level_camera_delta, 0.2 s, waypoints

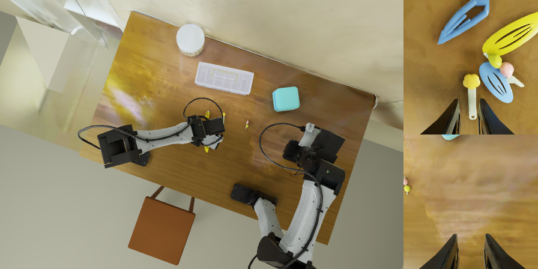R 327 764 -20, 8 97 24, 94 1 -33, 27. L -21 919 39, 1 100 0, -45 1 -89, 20. Camera 942, -1 100 4, 100 1 0

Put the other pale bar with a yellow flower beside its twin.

R500500500500500500501 L496511500499500504501
